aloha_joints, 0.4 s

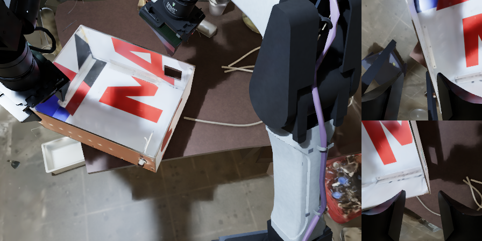R joints 16 129 119 -63 -9 -28, 455 -75 198, 22 22 -95, 72 -70 0, 50. L joints -9 92 71 -57 -16 -52, 308 193 213, 24 24 -94, 70 -71 -1, 50. Camera 50 -2 655, 41 -12 -90, -13 -99 7
[-0.155, 1.609, 1.241, -0.998, -0.279, -0.901, 0.58, 0.284, 2.256, 2.068, -1.098, -0.154, -0.492, 0.57]

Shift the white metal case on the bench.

[-0.177, 1.738, 1.172, -0.903, -0.323, -1.215, 0.58, 0.316, 2.472, 2.271, -1.131, -0.226, -0.718, 0.58]
